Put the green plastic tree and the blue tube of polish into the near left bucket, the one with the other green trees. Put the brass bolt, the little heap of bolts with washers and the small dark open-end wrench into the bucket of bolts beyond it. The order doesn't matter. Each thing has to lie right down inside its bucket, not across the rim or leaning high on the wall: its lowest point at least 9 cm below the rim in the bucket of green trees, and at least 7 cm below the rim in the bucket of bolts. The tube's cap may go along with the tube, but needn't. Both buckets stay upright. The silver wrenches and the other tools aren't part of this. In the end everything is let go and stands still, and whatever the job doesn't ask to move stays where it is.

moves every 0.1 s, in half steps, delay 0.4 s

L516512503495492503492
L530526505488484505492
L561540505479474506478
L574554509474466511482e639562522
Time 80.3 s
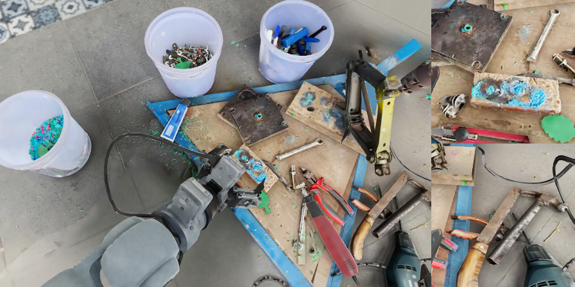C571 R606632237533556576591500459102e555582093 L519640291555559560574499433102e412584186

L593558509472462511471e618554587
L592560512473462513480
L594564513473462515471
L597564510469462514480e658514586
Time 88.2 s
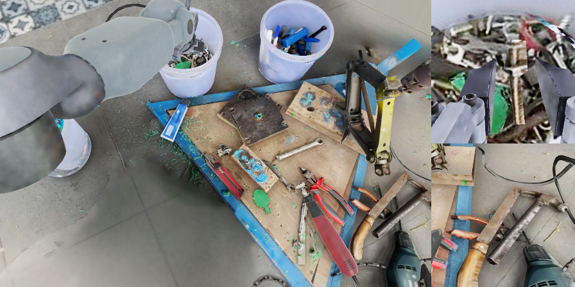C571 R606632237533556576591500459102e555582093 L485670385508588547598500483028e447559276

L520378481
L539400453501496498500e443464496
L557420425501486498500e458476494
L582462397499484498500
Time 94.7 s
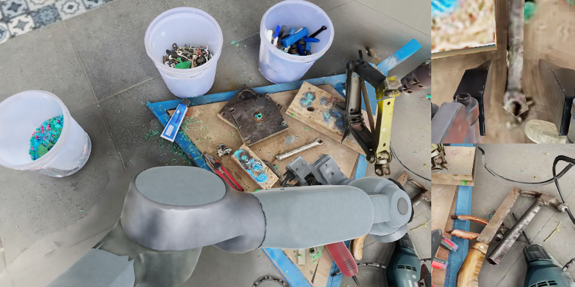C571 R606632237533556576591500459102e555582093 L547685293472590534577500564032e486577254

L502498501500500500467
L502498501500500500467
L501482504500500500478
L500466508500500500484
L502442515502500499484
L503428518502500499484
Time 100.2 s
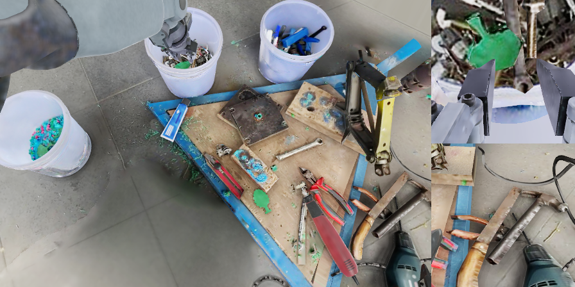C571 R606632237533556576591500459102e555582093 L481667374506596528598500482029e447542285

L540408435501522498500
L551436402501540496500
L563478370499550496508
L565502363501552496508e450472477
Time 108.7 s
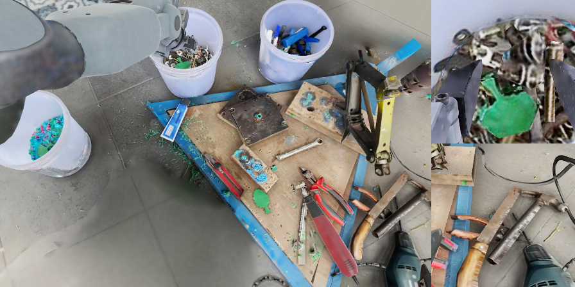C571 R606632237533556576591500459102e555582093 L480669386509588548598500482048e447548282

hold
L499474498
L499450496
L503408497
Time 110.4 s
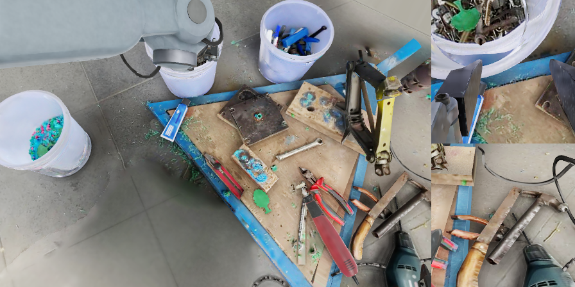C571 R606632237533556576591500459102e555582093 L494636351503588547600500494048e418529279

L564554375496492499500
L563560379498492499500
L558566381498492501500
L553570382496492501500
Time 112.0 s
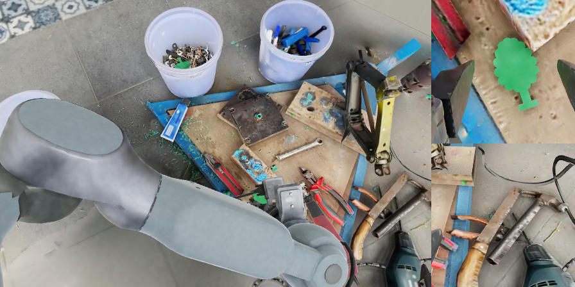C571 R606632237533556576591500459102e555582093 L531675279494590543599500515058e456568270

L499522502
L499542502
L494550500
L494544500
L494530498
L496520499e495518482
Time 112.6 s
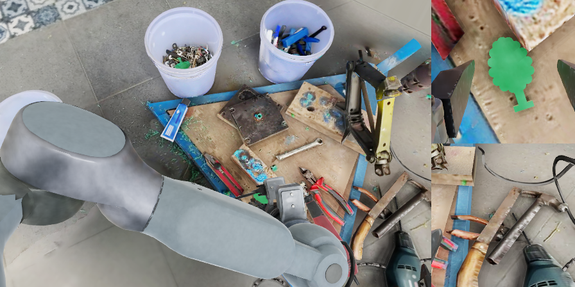C571 R606632237533556576591500459102e555582093 L532677279494590544599499515058e457569269

L498510499498500499460e492514485
L497506497498498499460
L498500499500498500460
L498500501500500500461
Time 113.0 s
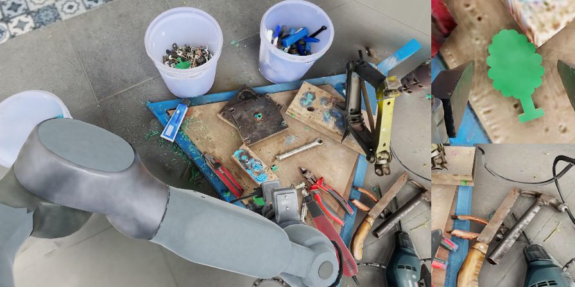C571 R606632237533556576591500459102e555582093 L532684279494590544599499515058e458572266

L498500501500500500461
L498500501500500500461
L496484499
L494468498
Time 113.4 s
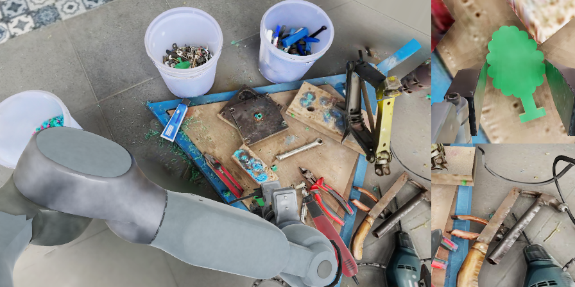C571 R606632237533556576591500459102e555582093 L532685279494590543599499515040e457574265

L493444502
L491430504
L490432505
L493440504e471482512
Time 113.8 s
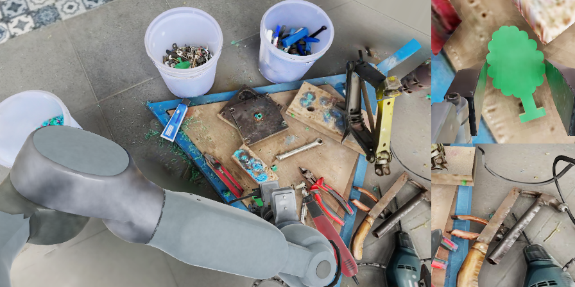C571 R606632237533556576591500459102e555582093 L531684279494590543599500515040e456573266

L497464503e482494503
L502486499
L501498496
hold
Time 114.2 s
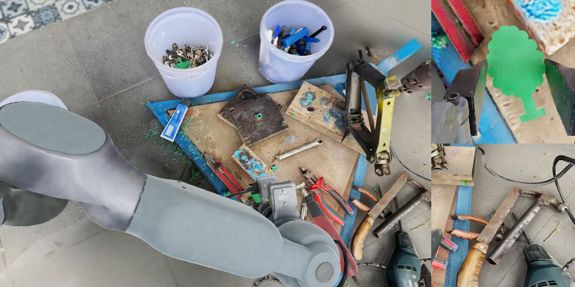C571 R606632237533556576591500459102e555582093 L528672280493590543599500515040e451568270

hold
hold
L477486506500498500490
L457474512502496501490
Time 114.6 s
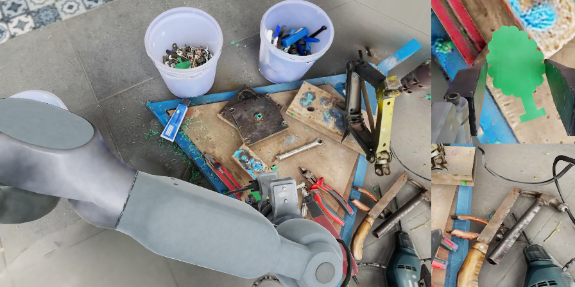C571 R606632237533556576591500459102e555582093 L528669280494590543599499515040e448567270

L427452522502494501490
L411436526502494501490
L395424532504492501490
L396422528502492499490
L394424529502492499490e387434486
L393426531504492499490e388430476
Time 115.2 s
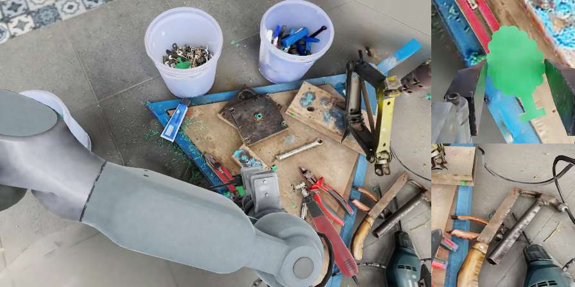C571 R606632237533556576591500459102e555582093 L516663283492590544598500518040e439562272

L388436528502492499490
L385440529502492499490
L380444534504490501490
L380448532502492501490
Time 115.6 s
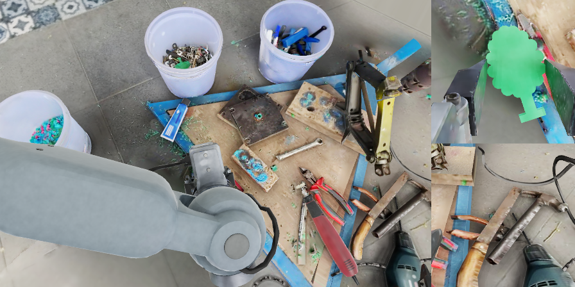C571 R606632237533556576591500459102e555582093 L493648291488588545597501524040e417548271

L376456533502492501490
L373460536504490501490
L371466535504490501490
L368470537504490501490
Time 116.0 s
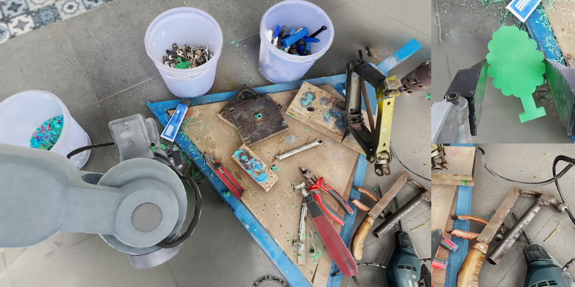C571 R606632237533556576591500459102e555582093 L469636297485587546595500531040e397530264

L362478537503490503490
L358484538503490503490
L355490539503488503490e494424463
L353494538503488503490e502436473
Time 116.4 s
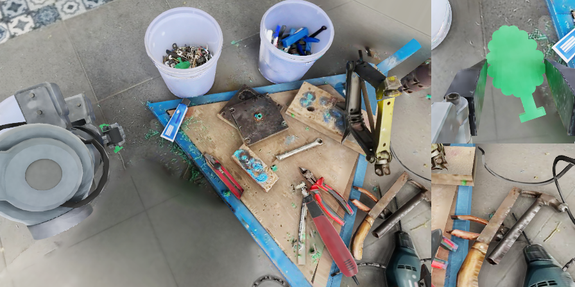C571 R606632237533556576591500459102e555582093 L447629304483587547593499535040e385512253

L364496539503490505490
L369498535503490505490
L405500524501494502490
L431498515501494502490
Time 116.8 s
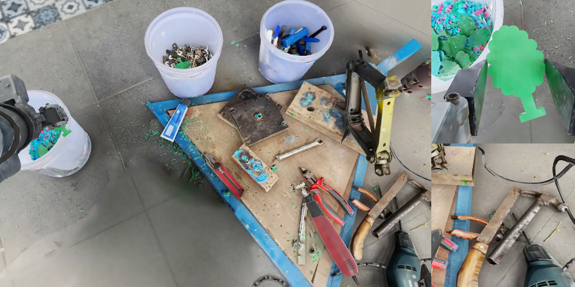C571 R606632237533556576591500459102e555582093 L417625312479585548591498542040e380494241

L469500508
L485502502
L496502501
hold
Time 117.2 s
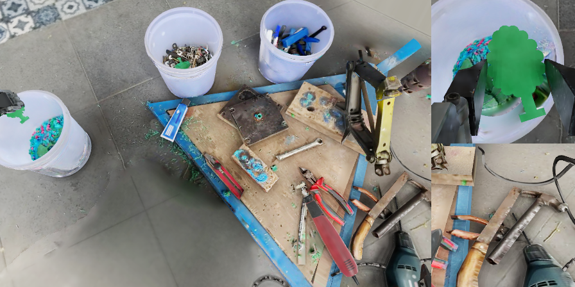C571 R606632237533556576591500459102e555582093 L396625318476584548589499546040e381488238

hold
hold
hold
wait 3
L496522499493500496490
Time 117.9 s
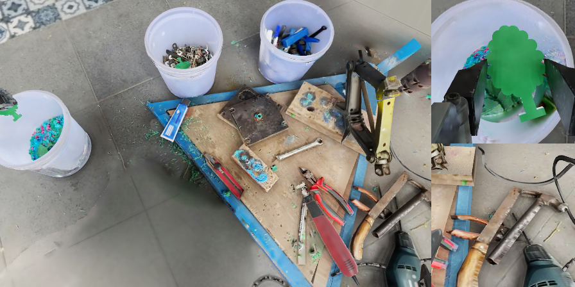C571 R606632237533556576591500459102e555582093 L393625319475584548588500547040e381488238

L490546497484500491490
L478576498473498486490
L469596499466496482490
L465604504467496484490
L462604510472496488490
L471600508485498494490
L472596511
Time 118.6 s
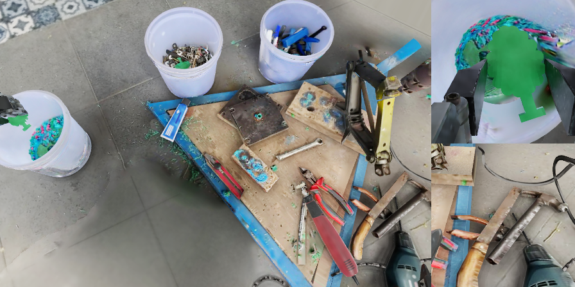C571 R606632237533556576591500459102e555582093 L393637317483593534588499547040e381494242

L482594503
L489594503
L489576503
L487560502
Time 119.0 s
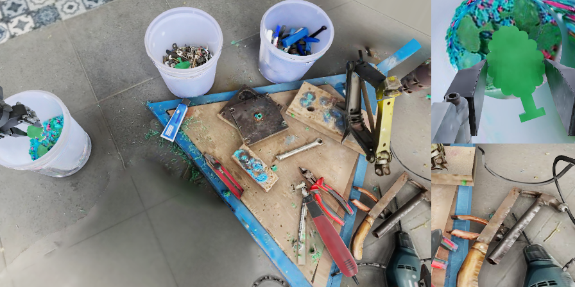C571 R606632237533556576591500459102e555582093 L389658318491598518587499549040e384509251

L486544504
L491536502
L496522501500500500514
L496512501500500500514
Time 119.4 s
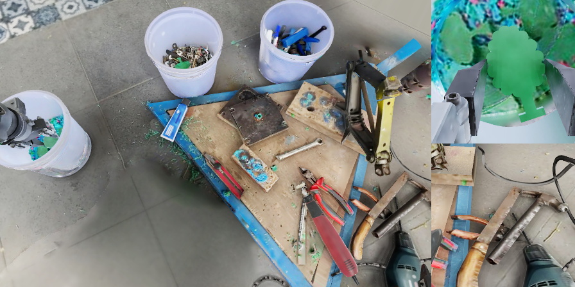C571 R606632237533556576591500459102e555582093 L389675318491598518587499549040e389523257

L496504501499500502513e496510493
Le496508493
hold
hold
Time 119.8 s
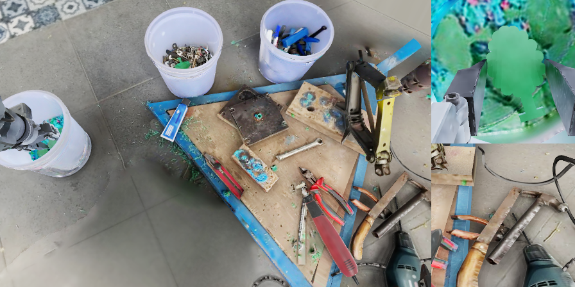C571 R606632237533556576591500459102e555582093 L388681318491598518587499548040e391528258

hold
hold
hold
hold
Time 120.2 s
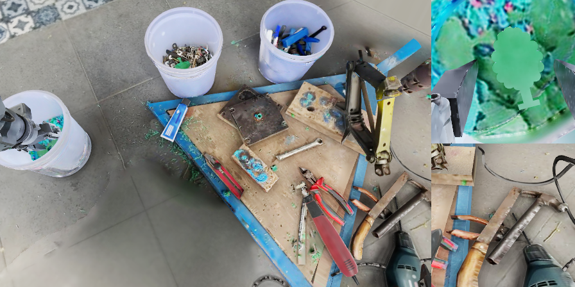C571 R606632237533556576591500459102e555582093 L387682318490598518587500549053e391529257

hold
hold
hold
L500476500
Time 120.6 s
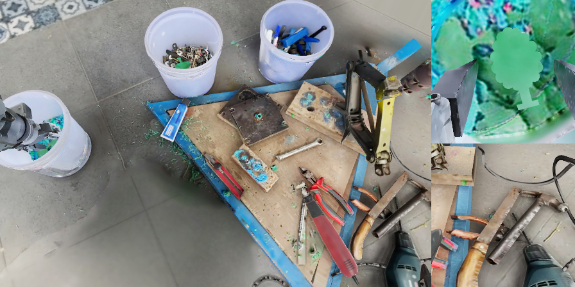C571 R606632237533556576591500459102e555582093 L387682318490598518587500549053e391529257

L501452498
L502414501
L508392500
L512380501
L515380498
L520382497
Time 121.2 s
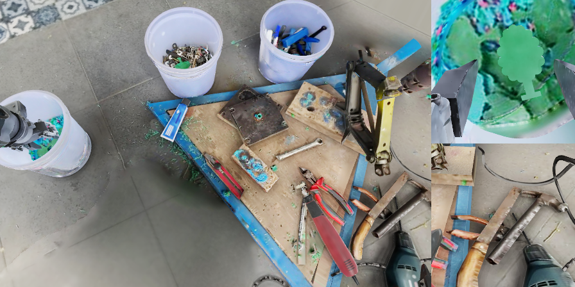C571 R606632237533556576591500459102e555582093 L386675317490598517587501548053e389523256

L519382499
L560412509509514496500
L596440520519526499500
L636484519521536498500e503490503
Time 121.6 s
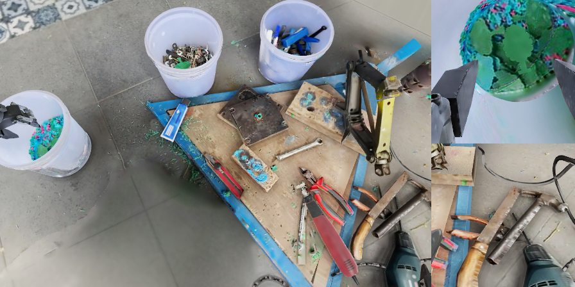C571 R606632237533556576591500459102e555582093 L386652317489598517587501549053e384505250

L644508521521538498500e507516519
L641534516521540498500
L637544515521540498500
L632552513521538498500
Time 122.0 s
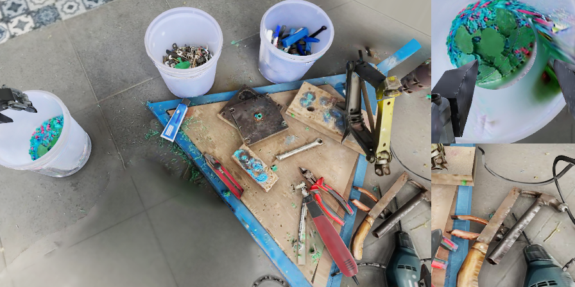C571 R606632237533556576591500459102e555582093 L395637319490596525591499541053e382494244

L627556514521536498500
L623560513521536500500
L616562515521536500500
L613562519523536500500
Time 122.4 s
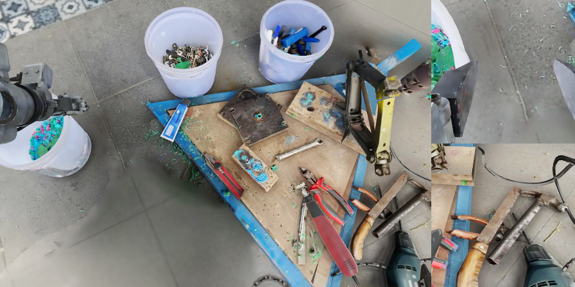C571 R606632237533556576591500459102e555582093 L426642325501590544599494509053e384504250

L611562520522536502500
L594568519518530501500
L574570524516524501500
L537558523510512503500
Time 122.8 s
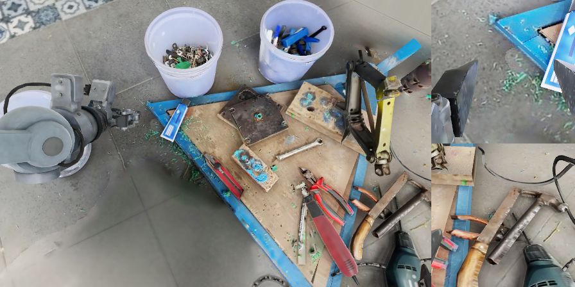C571 R606632237533556576591500459102e555582093 L449652327514582555598494484053e387520255

L511546520e522548496
L497522518e508524494
L494508507
L495500503
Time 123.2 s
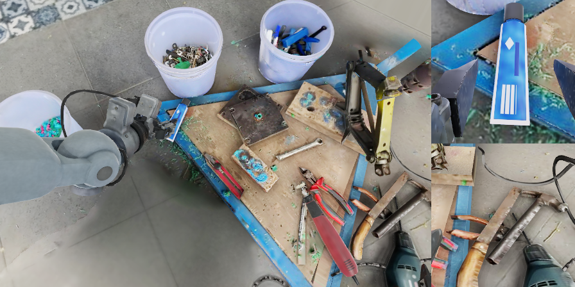C571 R606632237533556576591500459102e555582093 L470665330528574561592499460053e395539259

hold
hold
hold
hold
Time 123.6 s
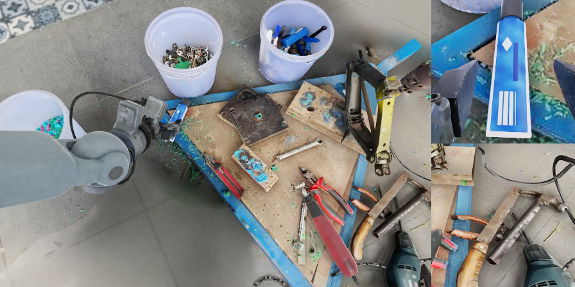C571 R606632237533556576591500459102e555582093 L472671332528573562591500459053e398545259

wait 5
L500518506501504498500
L500538513501506498500
L500552515499506502500
L500556513
L502542513
L501528511
L502516507
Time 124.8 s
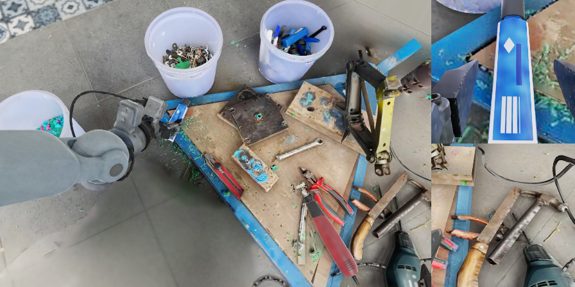C571 R606632237533556576591500459102e555582093 L472675334530573561590499457053e400548259

L505512506
L506508502501502498460
L504504501501502498460
L502502501500500500460
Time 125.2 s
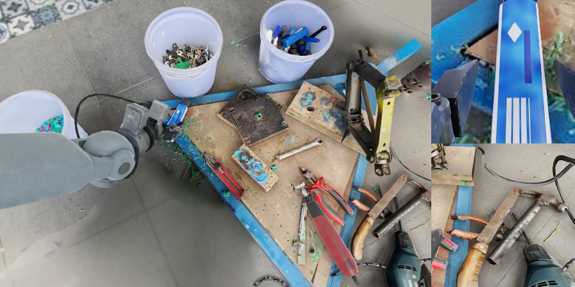C571 R606632237533556576591500459102e555582093 L472682336530574561590500456053e404553259

L503502497500500500472
L505500497500500500473
L505500497500500500473
L503502497500500500473
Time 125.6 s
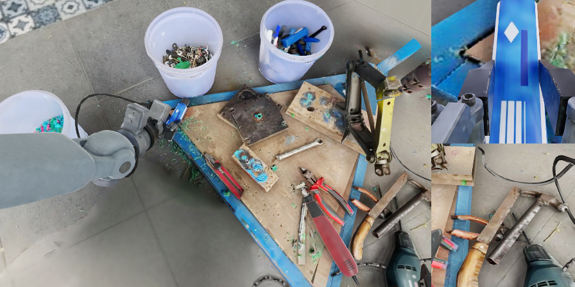C571 R606632237533556576591500459102e555582093 L473684336531573561590499456028e405555259

L503486497
L503470497
L496444499
L491428502
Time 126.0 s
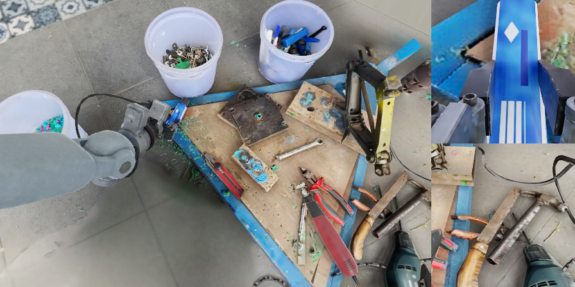C571 R606632237533556576591500459102e555582093 L472684337530573561590500456028e405554259

L491430502
L494438498
L496464499
L501484502e490496491
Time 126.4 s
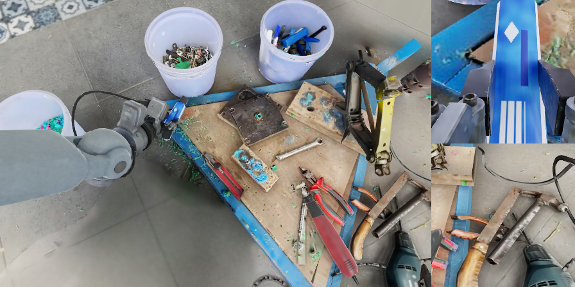C571 R606632237533556576591500459102e555582093 L471677335530574560590500456028e402550259

L502496501e496506493
hold
hold
hold
